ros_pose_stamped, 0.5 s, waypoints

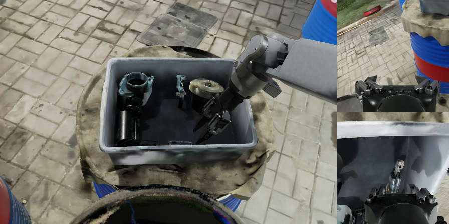R 477 -132 71, -24 50 -83, -97 -6 25, 47. L 517 523 115, 61 -38 -69, -72 -63 -29, 93. Camera -1 4 848, 58 -6 -81, -3 -100 5
right_pose: {position: {x: 0.4765, y: -0.1315, z: 0.0706}, orientation: {x: -0.672, y: 0.680, z: 0.277, w: 0.095}}
right_gripper: {position: 0.0469}
left_pose: {position: {x: 0.5168, y: 0.5232, z: 0.1154}, orientation: {x: 0.813, y: -0.430, z: 0.391, w: 0.028}}
left_gripper: {position: 0.0934}

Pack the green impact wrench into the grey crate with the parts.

right_pose: {position: {x: 0.4788, y: -0.2484, z: 0.1429}, orientation: {x: -0.617, y: 0.736, z: 0.240, w: 0.140}}
right_gripper: {position: 0.0463}
left_pose: {position: {x: 0.5439, y: 0.6101, z: 0.1371}, orientation: {x: 0.788, y: -0.594, z: 0.152, w: -0.060}}
left_gripper: {position: 0.0825}
